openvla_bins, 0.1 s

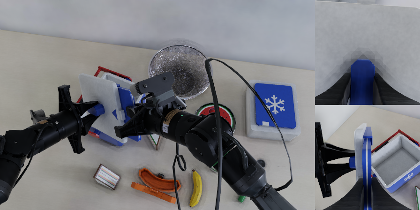R -52 11 679, -61 -18 77, 78 -31 54, 8. L -159 11 771, 55 -36 75, -14 -93 -34, 24. Camera 963, 0 -46 -89

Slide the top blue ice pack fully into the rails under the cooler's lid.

128 128 128 128 128 128 0 128 128 128 128 128 128 1
